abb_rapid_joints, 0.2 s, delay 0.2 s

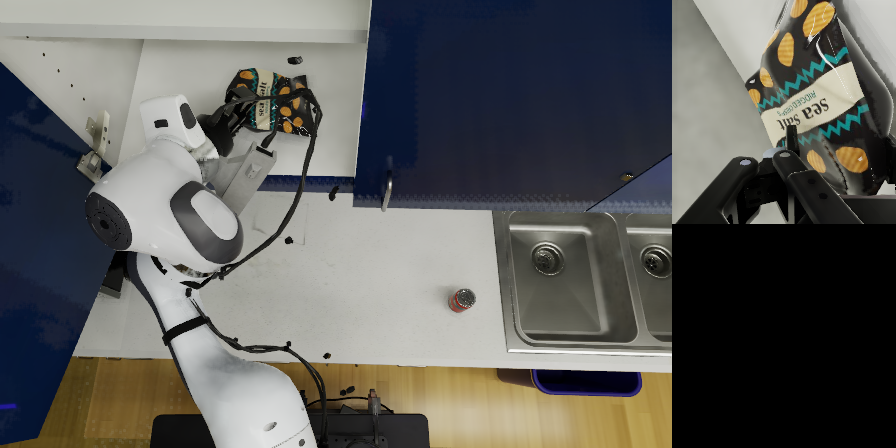R joints 7 5 14 -78 -45 124 -17, 714 137 691, 80 -31 -52, -32 52 -79, 50. Camera 276 -12 1327, 34 0 -94, -1 -100 0
MoveAbsJ [7.1,4.7,14.0,-77.7,-44.6,124.4,-17.4], vmax, fine, tool0;
g_MoveTo 49.6;

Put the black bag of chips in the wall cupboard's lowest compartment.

MoveAbsJ [7.0,6.8,13.5,-75.1,-44.0,123.8,-17.9], vmax, fine, tool0;
g_MoveTo 83.6;
